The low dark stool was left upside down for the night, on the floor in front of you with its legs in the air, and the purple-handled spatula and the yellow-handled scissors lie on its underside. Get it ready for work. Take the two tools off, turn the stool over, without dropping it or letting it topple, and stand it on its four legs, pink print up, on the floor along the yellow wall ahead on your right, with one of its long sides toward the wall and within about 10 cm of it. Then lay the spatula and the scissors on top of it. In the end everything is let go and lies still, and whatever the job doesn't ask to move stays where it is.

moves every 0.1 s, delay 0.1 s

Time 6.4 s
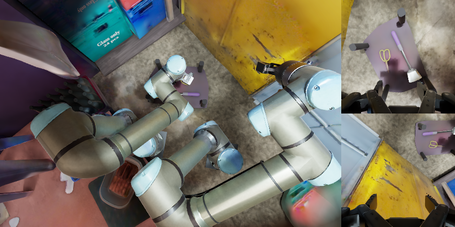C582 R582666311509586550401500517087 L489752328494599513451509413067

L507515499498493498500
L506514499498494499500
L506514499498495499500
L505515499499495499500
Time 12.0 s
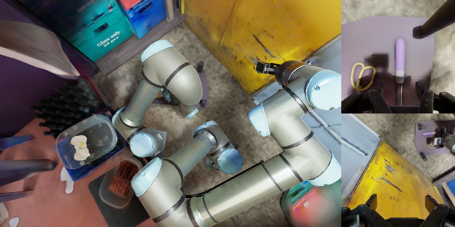C582 R582666311509586550401500517087 L502821326500600500494500400061

L500503501
L500504500
L500503500
L500503500
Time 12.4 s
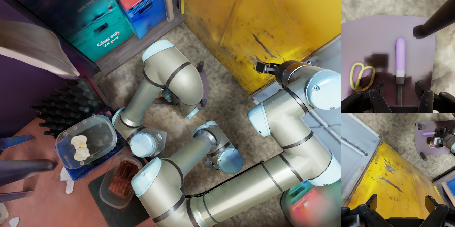C582 R582666311509586550401500517087 L502823326500600500494500400061

L500503500
L500503500
L500503500
L500503500
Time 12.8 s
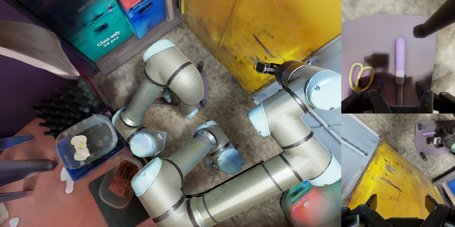C582 R582666311509586550401500517087 L502824326500600500494500400061

L501504500
L500503500
L501502501
hold
